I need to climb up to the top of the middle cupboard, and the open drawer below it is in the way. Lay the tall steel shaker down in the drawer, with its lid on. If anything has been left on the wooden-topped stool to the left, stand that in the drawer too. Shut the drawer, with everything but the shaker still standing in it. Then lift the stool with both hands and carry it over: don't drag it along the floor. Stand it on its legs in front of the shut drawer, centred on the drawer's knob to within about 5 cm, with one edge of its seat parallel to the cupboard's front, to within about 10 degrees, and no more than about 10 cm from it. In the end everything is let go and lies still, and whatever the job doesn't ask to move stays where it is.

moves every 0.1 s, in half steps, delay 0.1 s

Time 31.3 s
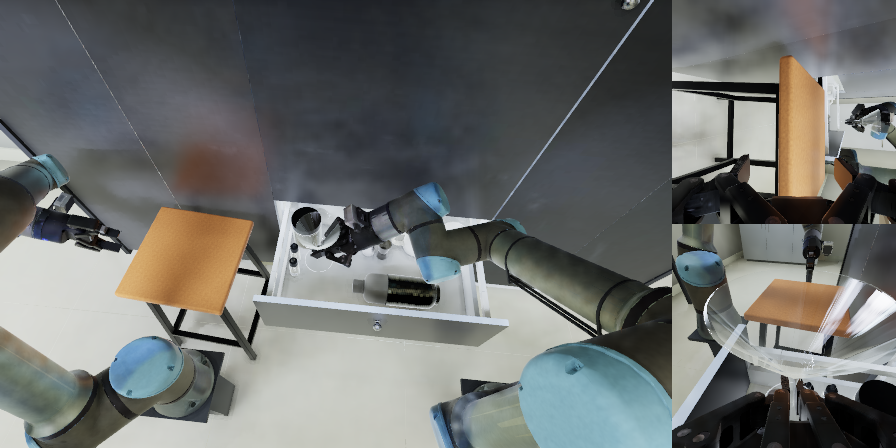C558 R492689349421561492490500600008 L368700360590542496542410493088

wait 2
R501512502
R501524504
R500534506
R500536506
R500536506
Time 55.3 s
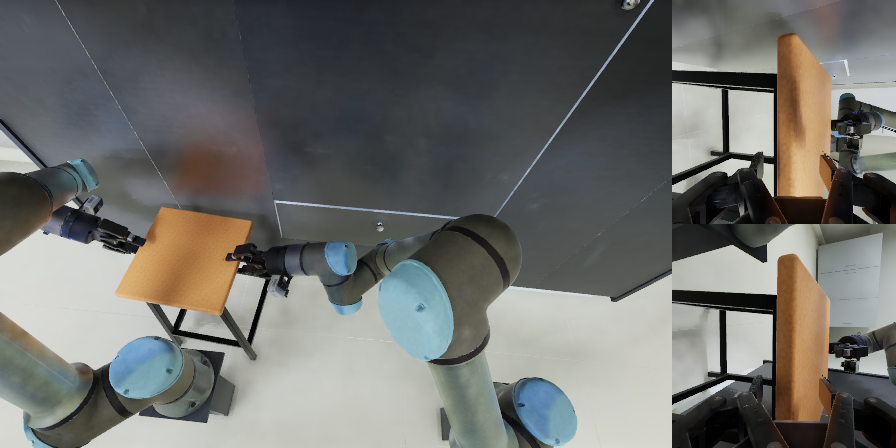C558 R438706350410542515459409507062 L380706359589543486542410493061

R484508501500500500486 L518506498500500500487
R488506502500500500492 L514506497500500500493
R492504501499500498486 L506502500500500500486
R496504499499500498493 L504500501500500500493
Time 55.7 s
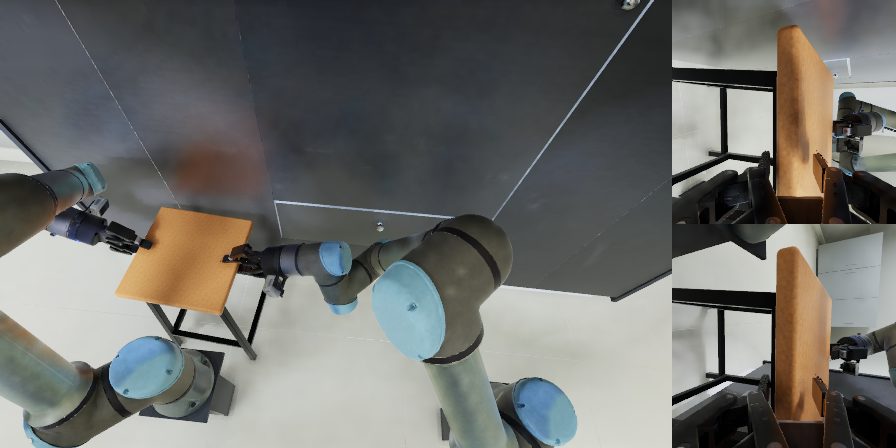C558 R436707350410542515459409507048 L383707359589543485542409493048

R499502498500500500493 L500500500500500500493
L500500500
hold
hold
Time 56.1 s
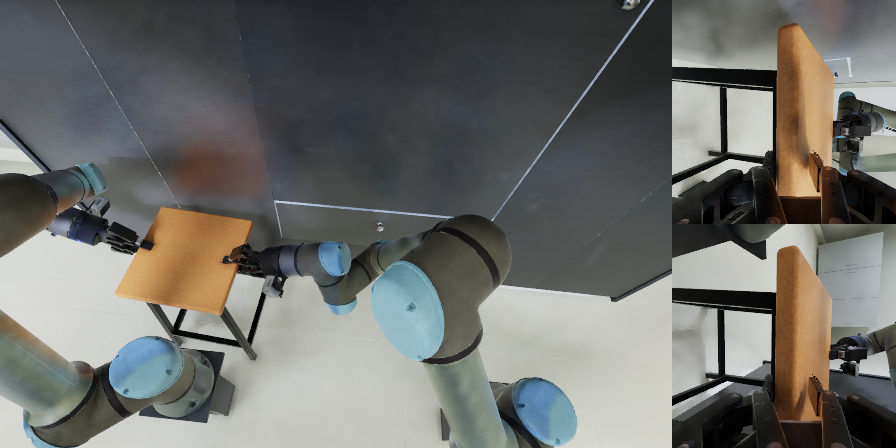C558 R435707350410542515459409507041 L383708358589543485542410493041

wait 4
R500500500500500500493 L500500500500500500493
R500500500500500500493 L500500500500500500493
R500500500500500500493 L500500500500500500494
L500498500
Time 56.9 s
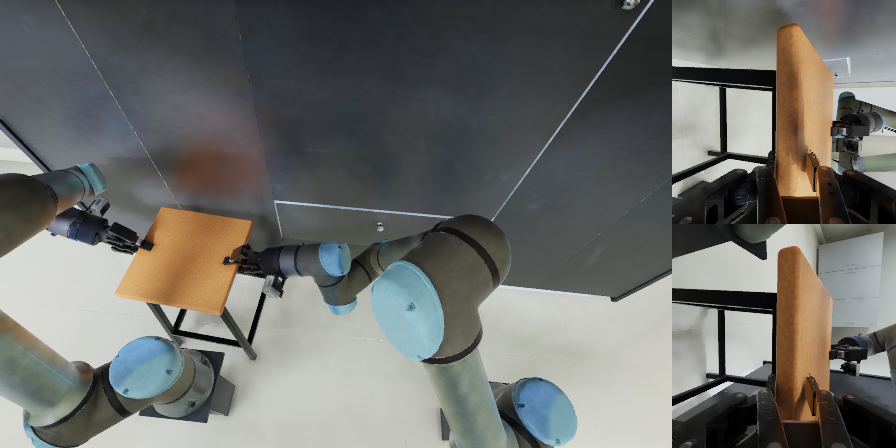C558 R435707350410542515459409507034 L383707358589542485542409494034

L499494498
L498494501
L499494498
L500496500
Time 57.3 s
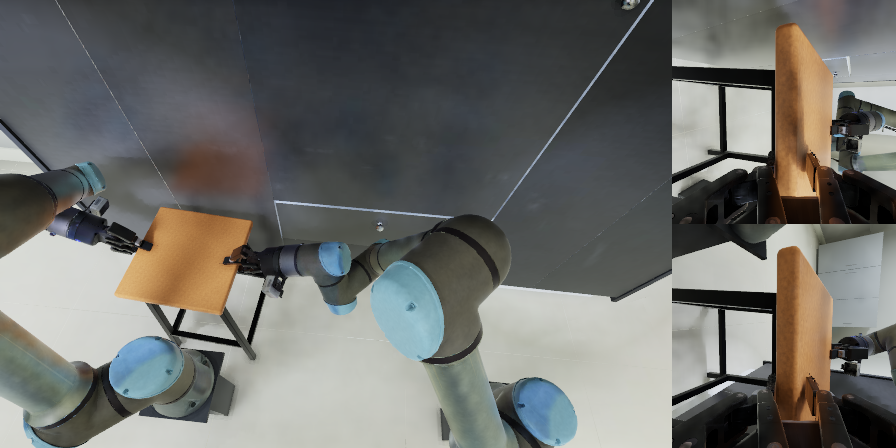C558 R435707350410542515459409507034 L383707358589543485542410494034

L501496502
L501496502
R500496500 L501490502
R500490500 L501486502
R502478499 L503476501
R504468501 L504472501
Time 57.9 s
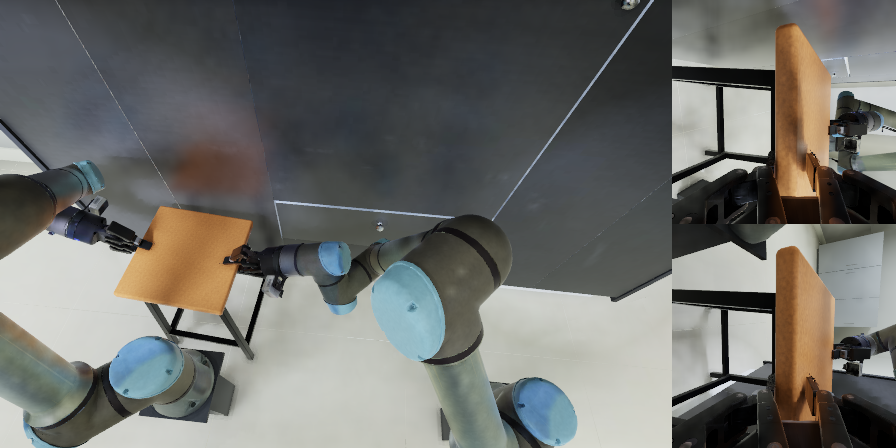C558 R435707350411543515458409508034 L383705358589543485542410493035

R506458500 L506466500
R506456500 L506466500
R506454500 L508466499
R504454501 L509466501
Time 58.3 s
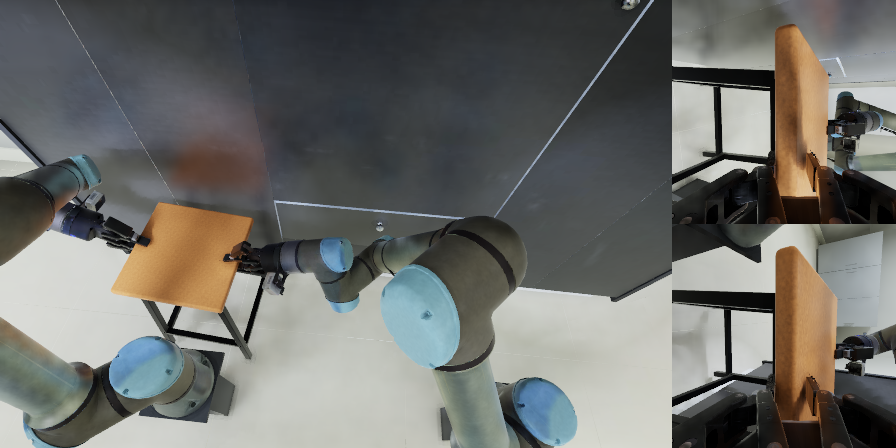C558 R437702350411543515458410508034 L384700358589543485542409494034

R504464501 L507474502
R500476500 L504486501
R500486500 L502496499
R498488501
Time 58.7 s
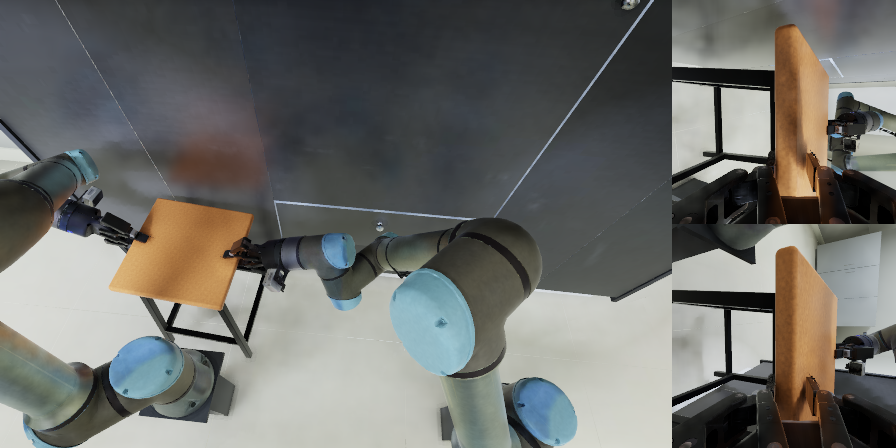C558 R437698350411543515458410508034 L385696358589543485542410493034

R498488501
R498488501
R498488501
R498488501
R497490499
R497492499
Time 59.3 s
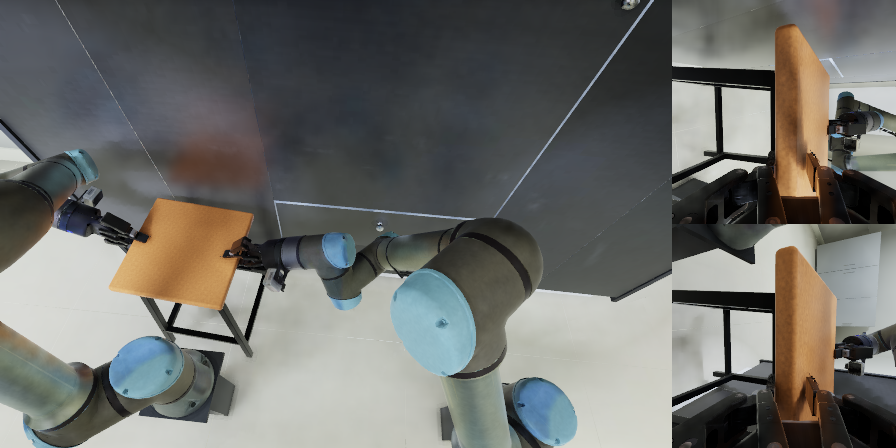C558 R438698350411543515458410508034 L385696358589543485542410493034

R497492499
R497492499
R497492499
R497492499
R497492499
R497492499
R497492499
R497492499
R497492499
R510492499 L513500500
R522494497 L525500498
R533494497 L534500495
R531494498501498502500 L533500493500498500500
R531492498 L534500495
R525494498 L528500495
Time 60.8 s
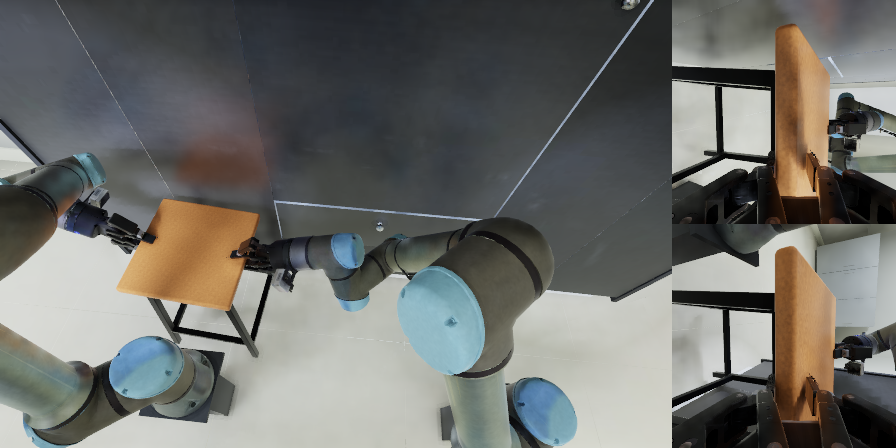C558 R443698349411543514458410508034 L390696357589543486542410493034

R525494498502498499500 L528500497
R527494497 L530502494
R532494495 L534502495499498498500
R532494495 L534500495
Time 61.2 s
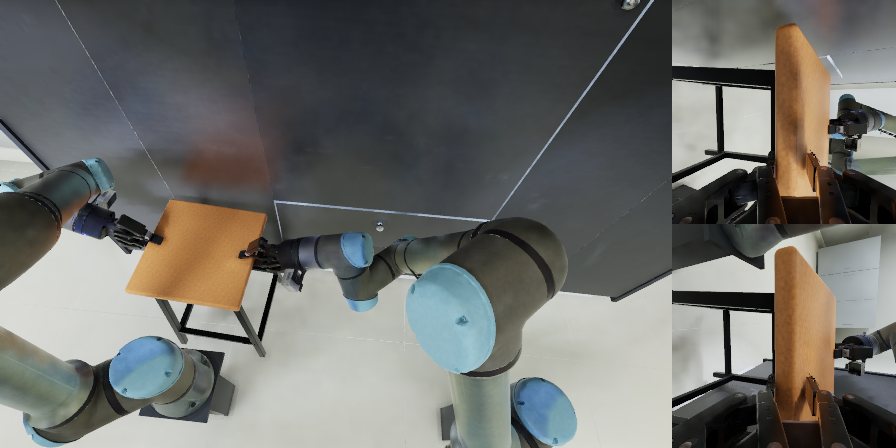C558 R447697349411543514457410507034 L394696357589543486542410493034

R533494497501498502500 L534500495
R525494498 L527500497
R525494498 L526502495
R527494497503498501500 L528500497500498500500
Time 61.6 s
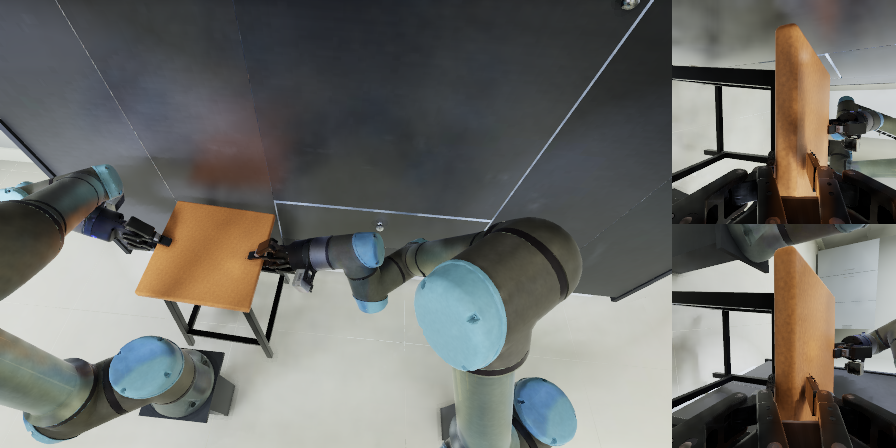C558 R453697349411543513458410507034 L400696356590542487542409494034

R533494497 L536500494
R532496495 L534500495
R530496496501498502500 L534500495
R524496496 L526502495500498500500
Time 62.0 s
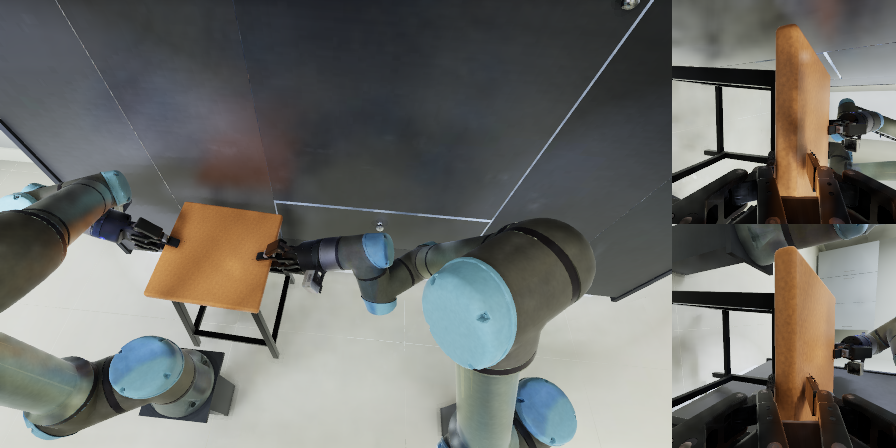C558 R459697348411543513458410506034 L406696355590542488542409494034

R525494498 L526500495
R526496495 L528502497
R533496497500498500500 L534500495
R533498497 L534502495
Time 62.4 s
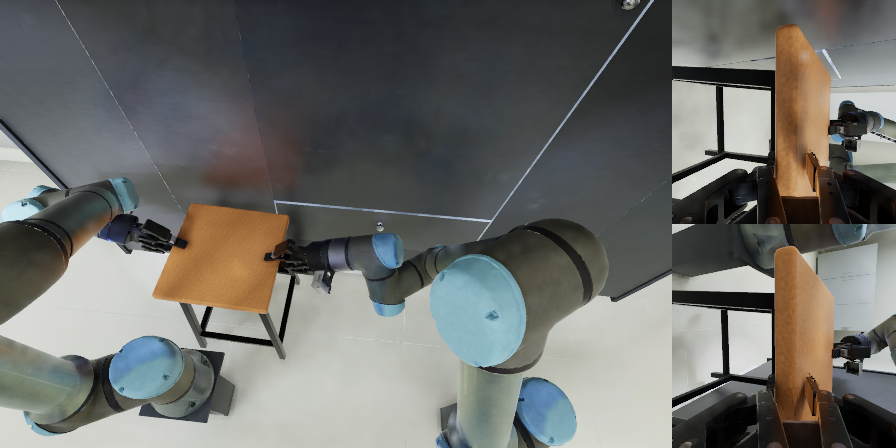C558 R464697348410542512458409506034 L411696354590543488542410495034

R533496497 L534500495500498500500
R525496498502498499500 L527500497
R525496498 L527500497
R527496497 L528500497
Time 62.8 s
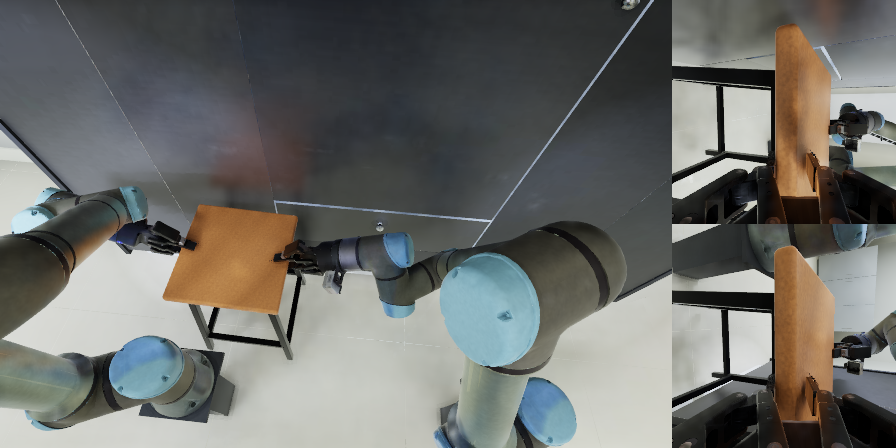C558 R469697347410543511458410506034 L416696353590543489542410495034

R532498495501498502500 L534502495500498500500
R532496495 L535500496
R530498496 L535500496
R525496498 L527500497
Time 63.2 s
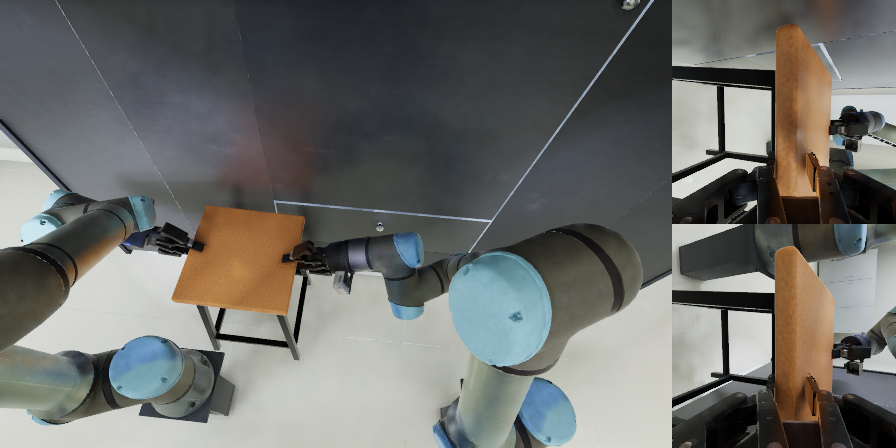C558 R475697347410543511458410505034 L422696352590543490543410495034

R525498498 L527500497
R527496497 L529500498
R533498497 L535500498
R530496496 L535500498
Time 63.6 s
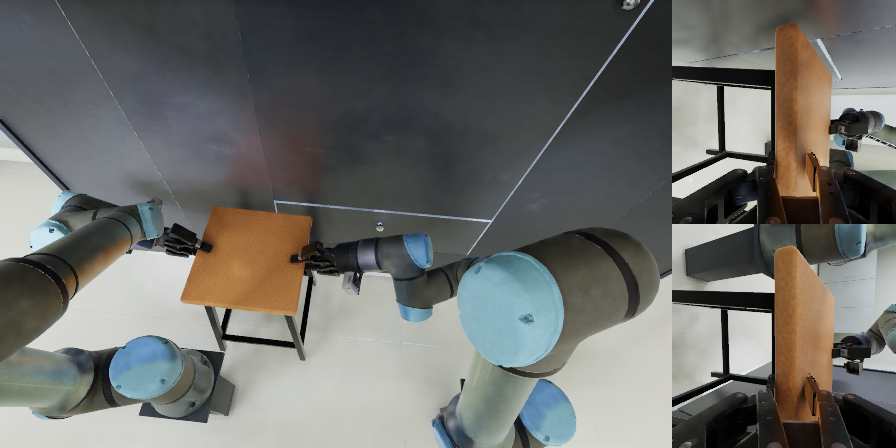C558 R480697347410543511458410505034 L427696352590543490543410495035

R532496495500498500500 L535500496
R524496496 L527498497
R524496496 L527498497499498498500
R524498496 L527500499
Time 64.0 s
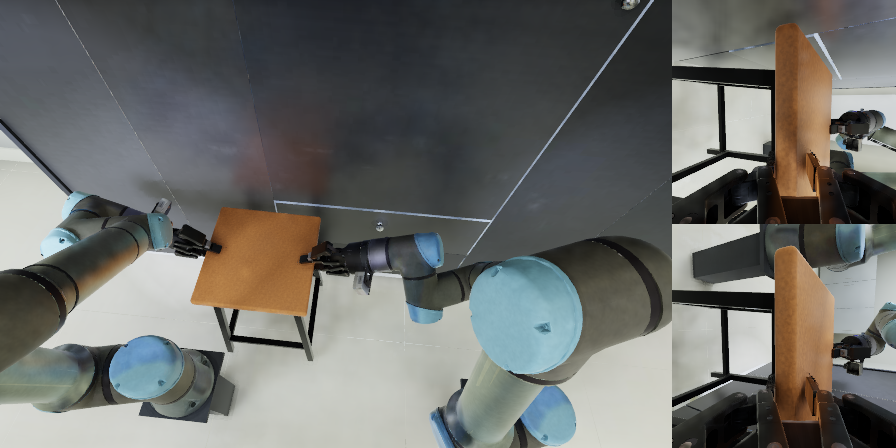C558 R485697346410543510457410505034 L432696351590543490543410495035

R533498497 L535500498
R533498497 L535498498
R533496497 L535498498
R524498496 L527500497
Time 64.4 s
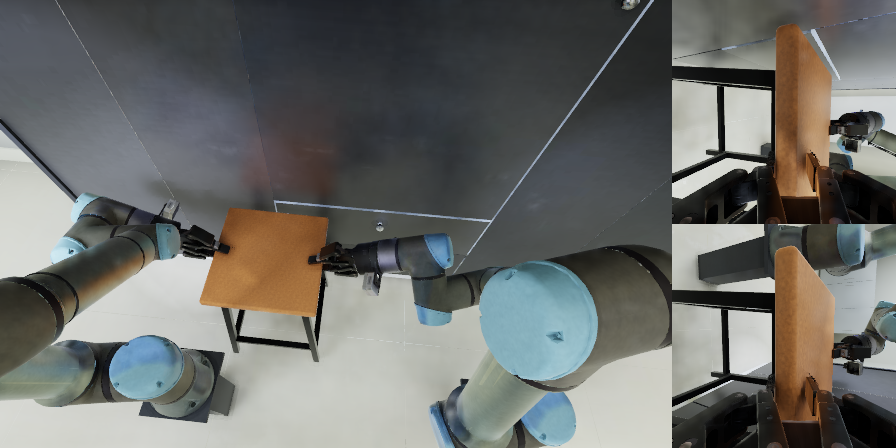C558 R491697346410543510457410505034 L438696351590543491543410496035

R524496496 L527500497
R526498495 L528500497
R533496497 L535498498
R531498498501498502500 L535498498
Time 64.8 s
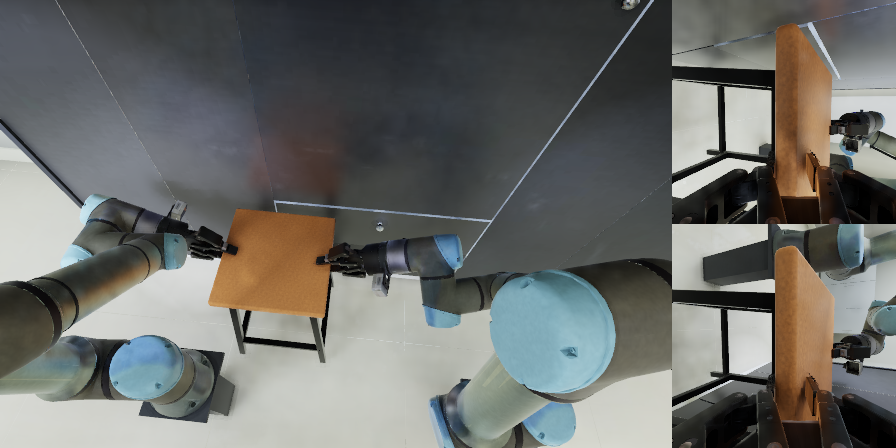C558 R496697346410543510457410505034 L443696350590543491543410496035

R531498498 L535498498
R522498497 L527500497
R524496496 L527500497
R526496495 L528500497
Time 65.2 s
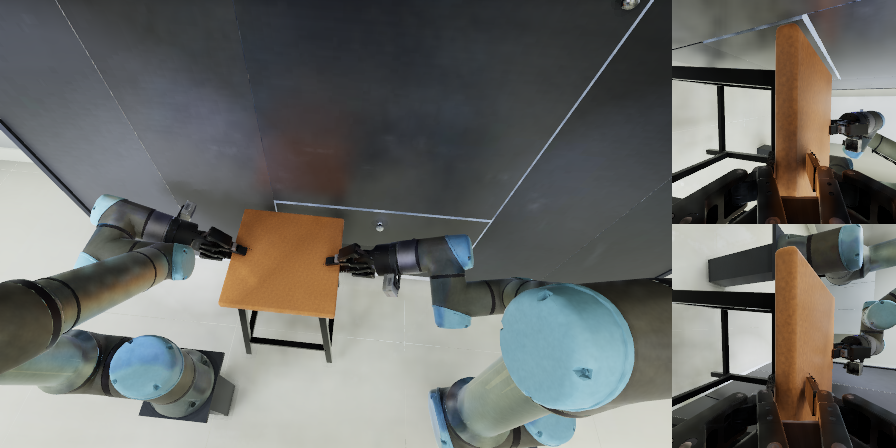C558 R501697346410543510458410505034 L448696350590543491543410496035

R532496495 L535498496
R530498496 L535498496
R530498496 L535500496
R525498498 L527500497
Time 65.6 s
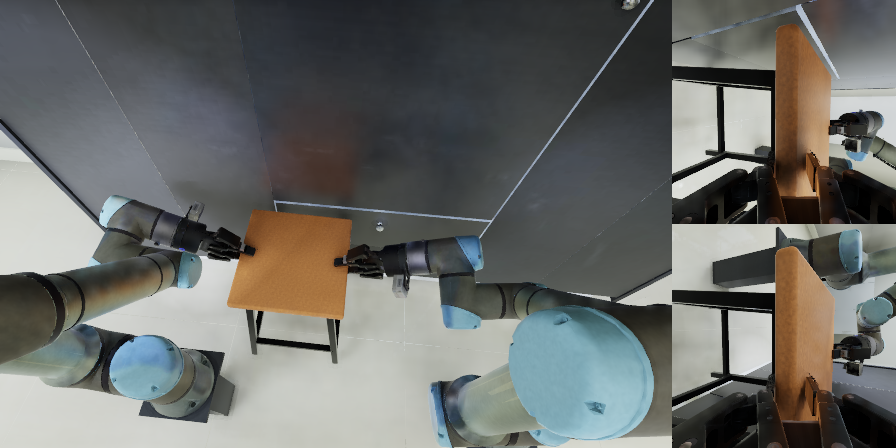C558 R506697345410543510458410504034 L453696350590543491542410496035

R524496496 L527500497500498500500
R525496498 L528498497
R531496498 L535502496
R531496498 L535500496
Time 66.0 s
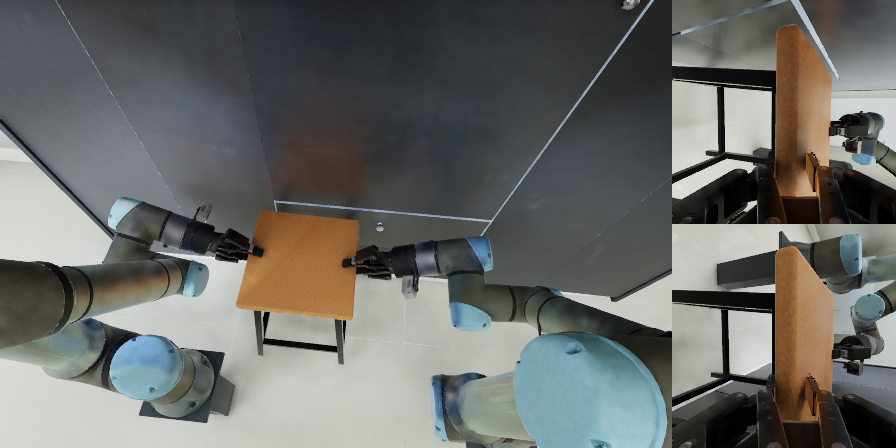C558 R512697345410543509457410505034 L459696349590543492543410496035

R530496496501498502500 L535500496
R522498497 L526500495
R523496498 L527500497
R525496500 L528500497
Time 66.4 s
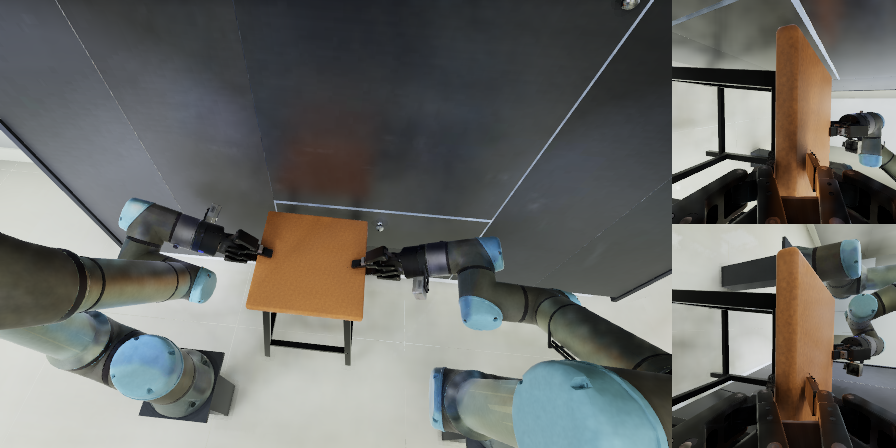C558 R517697344410543509458410504034 L464696349590543492543410497035

R532494500 L535500496
R531498498 L534498495
R531498498 L534498495
R523498500 L526498495
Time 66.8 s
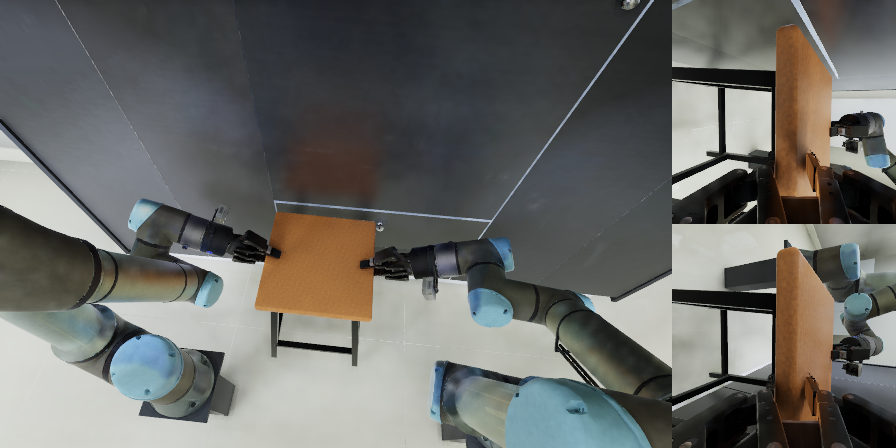C558 R523697344410542509458409504034 L470696348590543492543410497035

R523496500 L527500497
R525496500 L528500497
R533498497 L535500496
R534498499 L535498496
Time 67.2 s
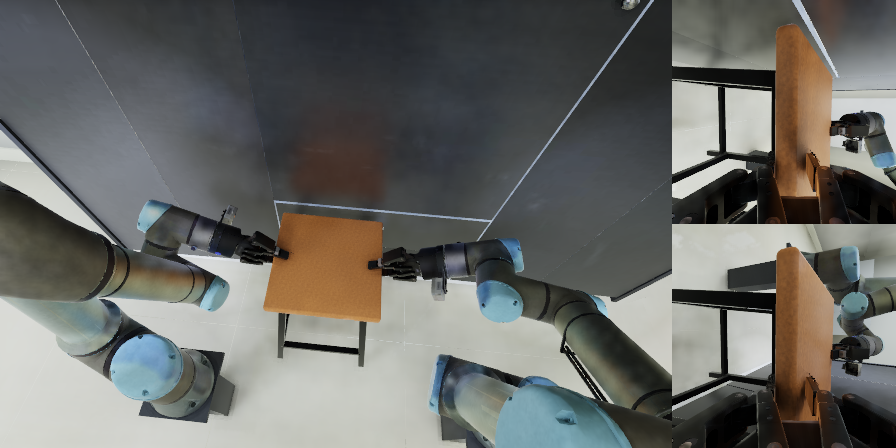C558 R527697343410542509458409504034 L474696348590543492543410497035

R534498499 L535498496
R525498500 L527498499
R523498498 L527500499
R525498500500498500500 L527498499
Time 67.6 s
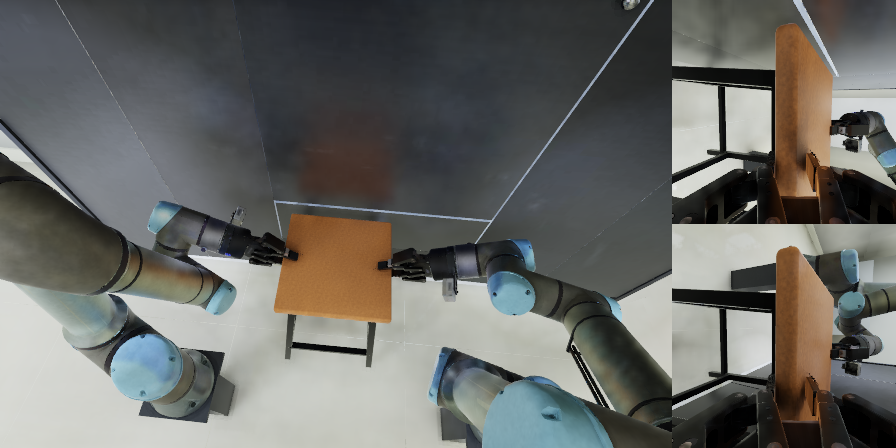C558 R533697343410542509458409504034 L480696347590543491543410497035

R532498500 L535498496
R534500499 L535496498
R533500497 L535500498502498499500
R525498498 L527498499
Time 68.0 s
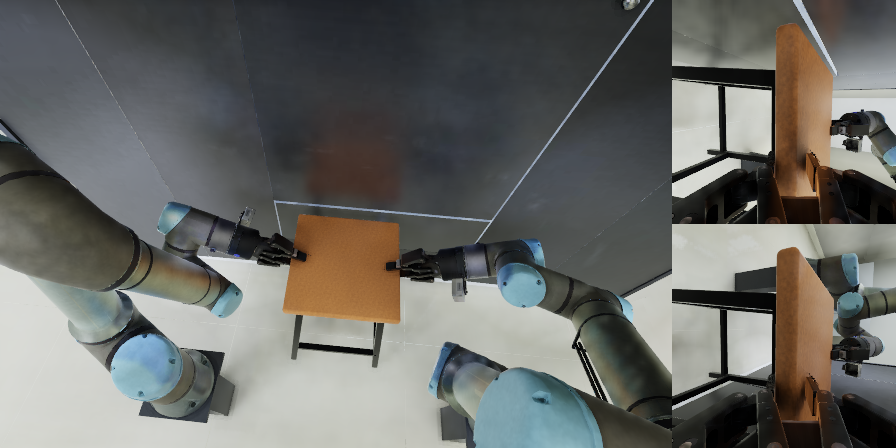C558 R539697343410542508458409503034 L485696347590543492543410497035

R525498498 L527498497
R525500498 L528498497
R534500499 L535498496
R533500497 L535498498
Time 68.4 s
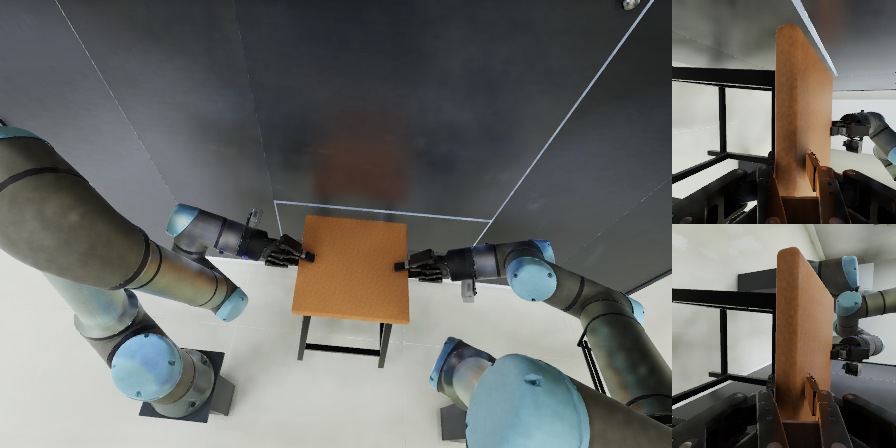C558 R544697342410542508458409503034 L490696346590543493543410497035

R533498497 L535498498
R525498498 L527498499
R523504498 L525502498
R525508498 L527506499
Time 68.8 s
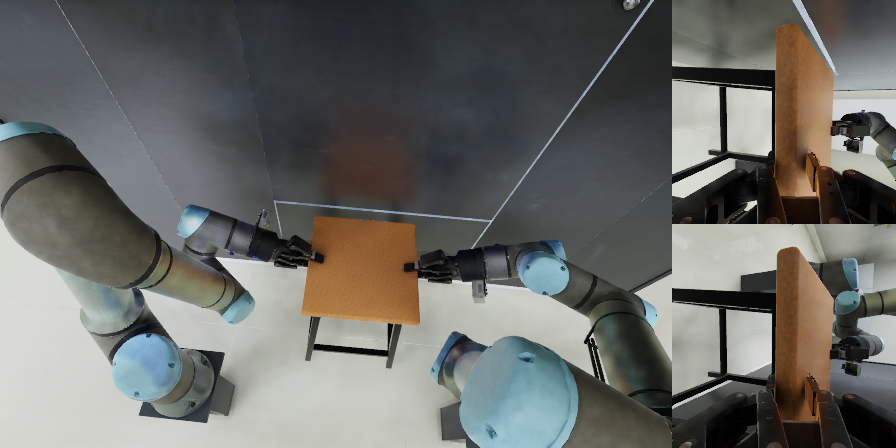C558 R549696342410542508458409503034 L496696346590543492543410497035

R531512498 L534510499
R525508498 L527508499
R520516497 L523512498
R516520497 L518518498
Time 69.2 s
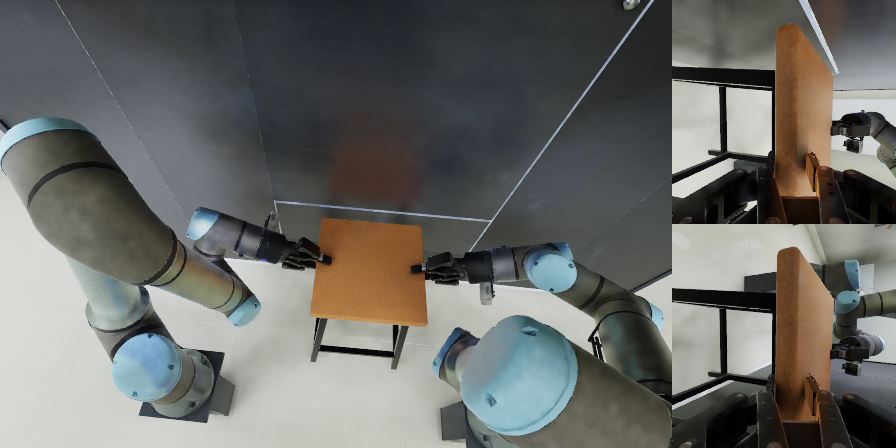C558 R554698342410543508458409503034 L501698346590543492543410497035

R516526497 L519524500
R509526497 L513526500
R504528499 L507526502
R499524498 L502522499
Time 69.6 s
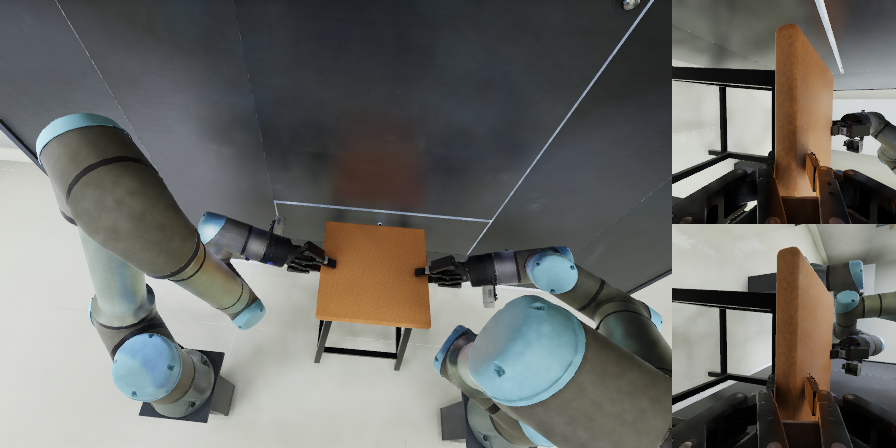C558 R556703342410543508458410503034 L503702345590543492543410497035

R499520498 L502516499
R499512498 L502510499
R497510499 L500508500
R497506499498500501526 L500504500501500497526
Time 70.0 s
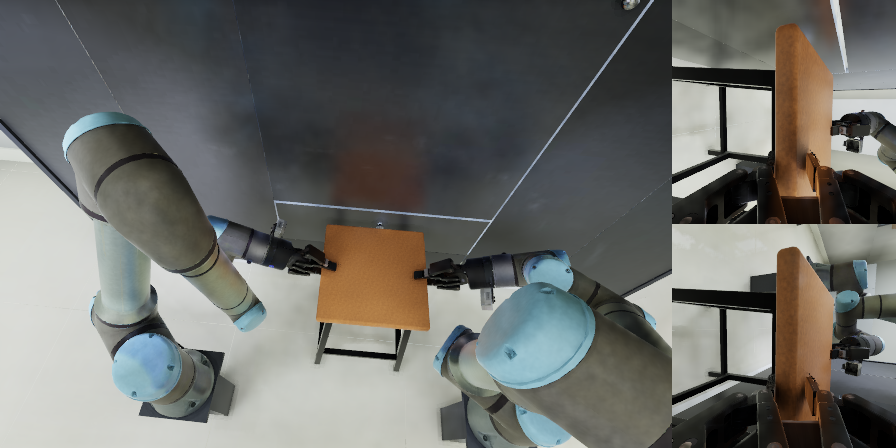C558 R557706342410543508458410503034 L503705345590543492543410497035

R497504499498500501526 L500500500501500497526
R497500499498500501526 L501498502500500500525
R499500498498500501514 L501500502500500500511
hold
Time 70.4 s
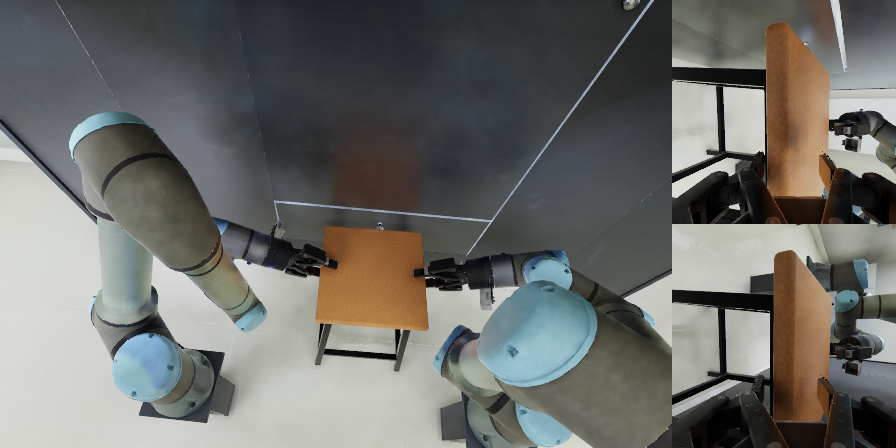C558 R556706342410543508458410503060 L504705345590542492542409496061

hold
hold
hold
hold
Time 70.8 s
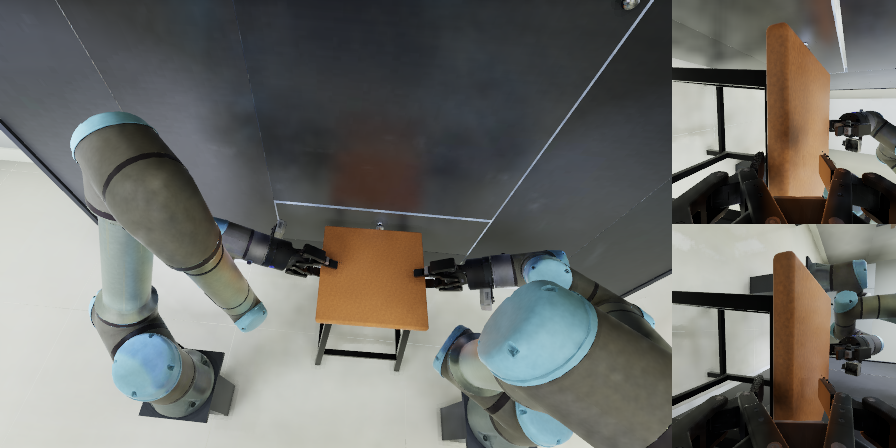C558 R556706341410542508458409504060 L504706345590542492542409496060

hold
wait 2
R510496499500500500510 L488494502500500500510
R520490497500500500510 L477490502500500500510
R527488497502500499509 L473486501500500500509
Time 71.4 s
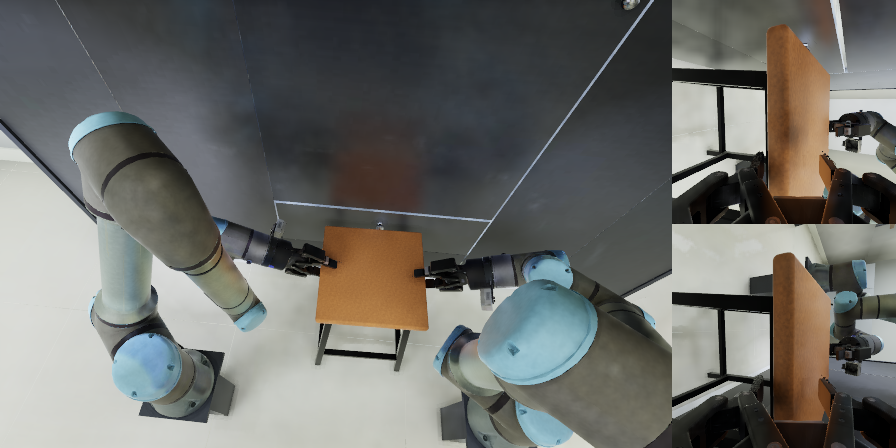C558 R557706341410542508458409504065 L503705346590542493542409496066

R523488498502500499515 L477488500500500500515
R521488499502500499514 L479488501500500500514
R519488500500498500514 L480490503500500500513
R519490500500498500505 L482490502
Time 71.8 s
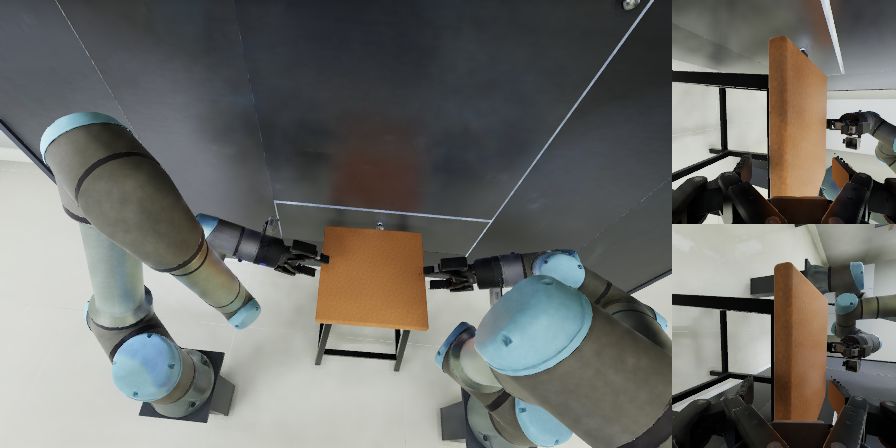C558 R561704341410542508458409504082 L498703346590542493542409496084

R516492499 L484490501
R515492499 L485492499
R512492498 L487492500
R513492500 L489494499
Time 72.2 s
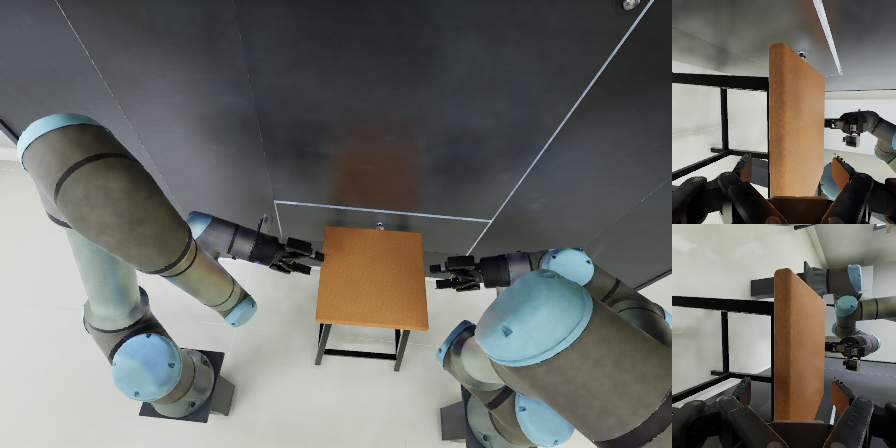C558 R564702341410542507458409504084 L495701346590542493542409496084

R510494499 L489494499
R510494499 L491496499
R508496499 L492496501
R508494499 L494496500
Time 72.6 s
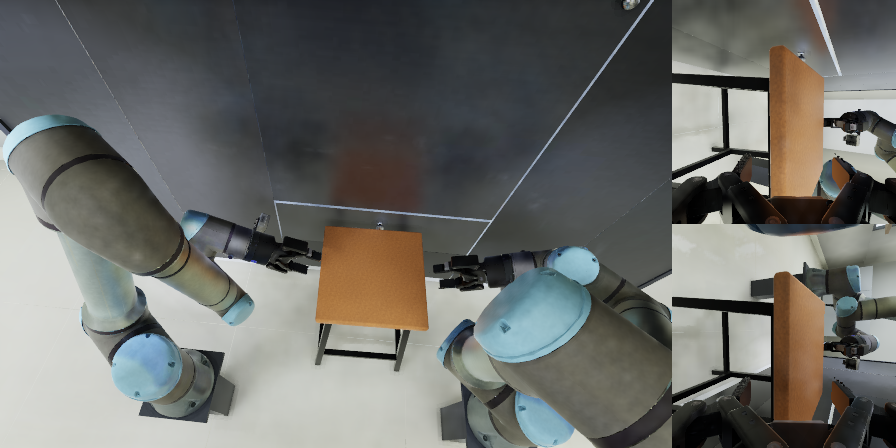C558 R566701340410542507458409504084 L494700346590542493542409496084

R506496500 L492496501
R506496500 L493496498
R506496500 L494496500
R506496500 L496496499
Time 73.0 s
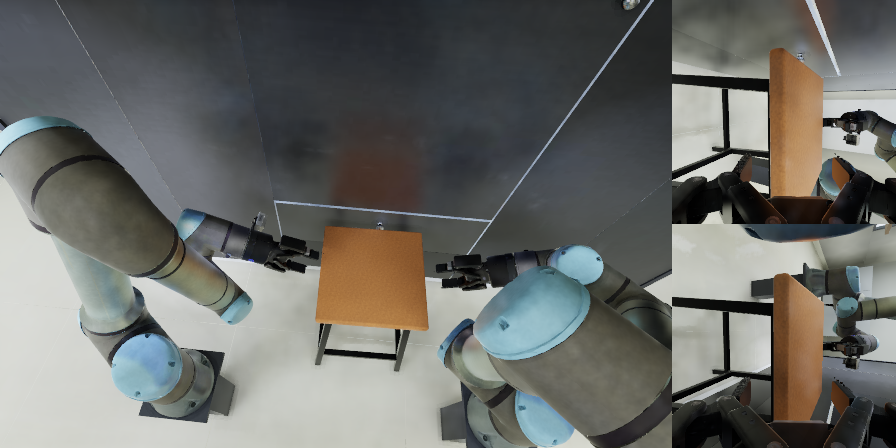C558 R567700340410542507458409504084 L492700347590542493542409496084

R504498499 L496496499
R504498501 L496496499
R504498501 L496498499
R506496500 L494498500
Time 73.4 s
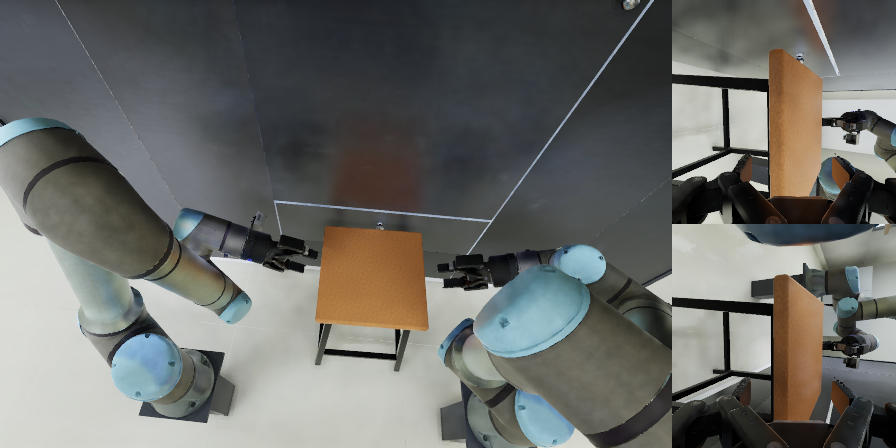C558 R568700340410542507458409504084 L492699347590542493542409496084

R504496499 L496498499
R504496499 L494498500
R504498499 L496498499
R506498500 L494498500
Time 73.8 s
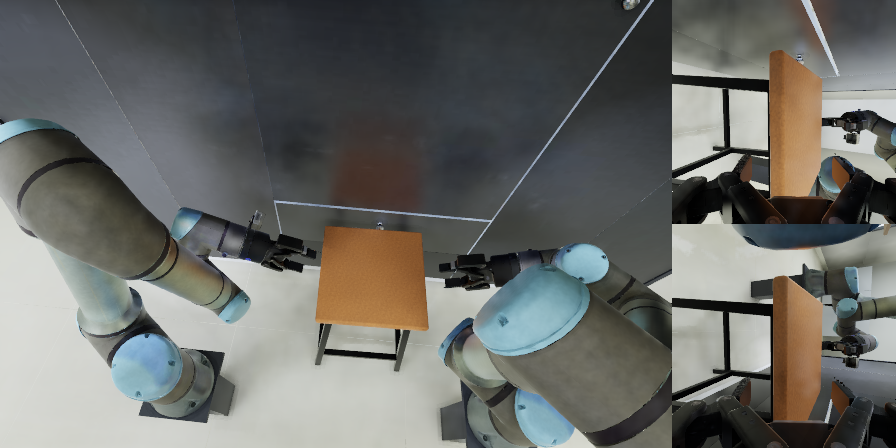C558 R569699340410542507458409504084 L491699347590542493542409496084

R504498501 L497498499
hold
hold
hold
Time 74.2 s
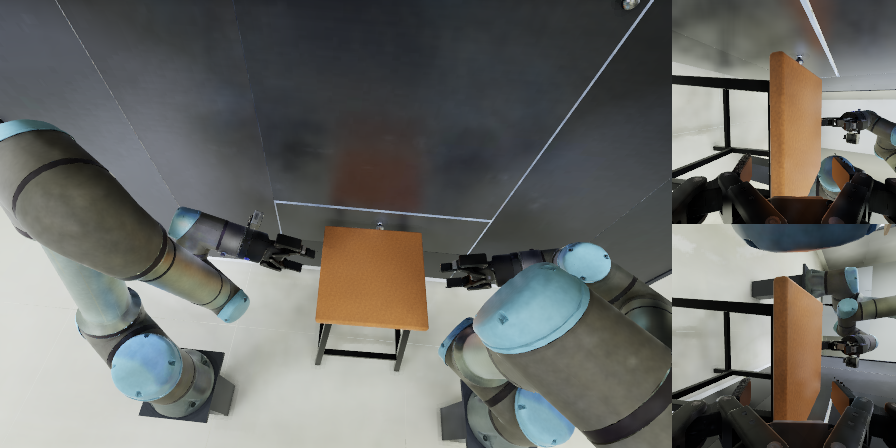C558 R570699340410542507458409504084 L490698347590542493542409496084

hold
hold
hold
hold
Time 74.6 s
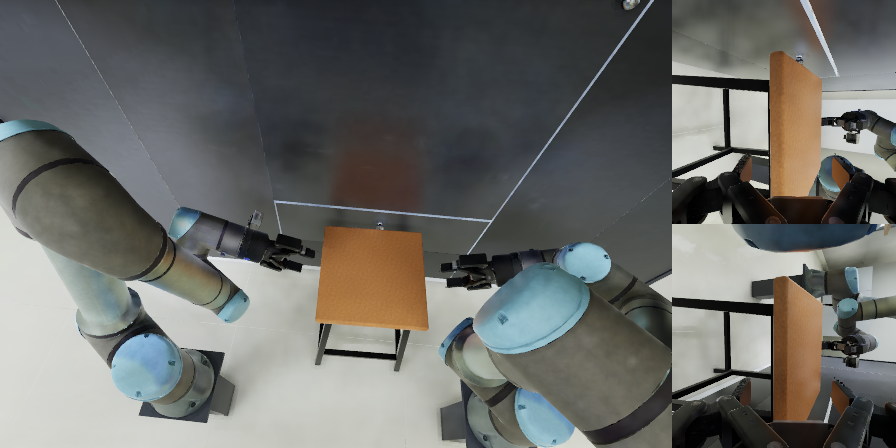C558 R570699340410542507458409504084 L490698347590542493542409496084

hold
hold
hold
hold
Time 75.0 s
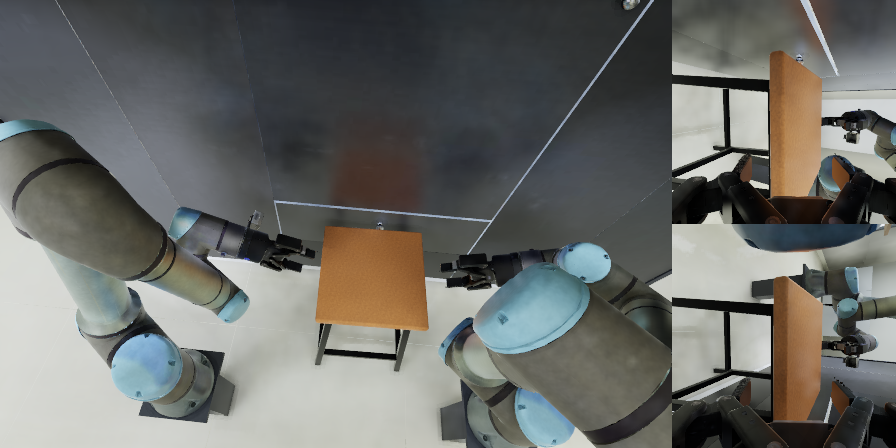C558 R570699340410542507458409504084 L490698347590542493542409496084

hold
hold
hold
hold
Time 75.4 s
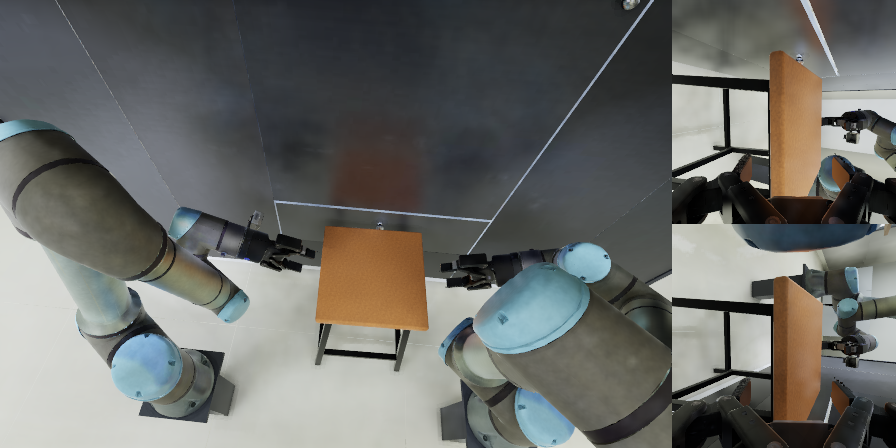C558 R570699340410542507458409504084 L490698347590542493542409496084

done
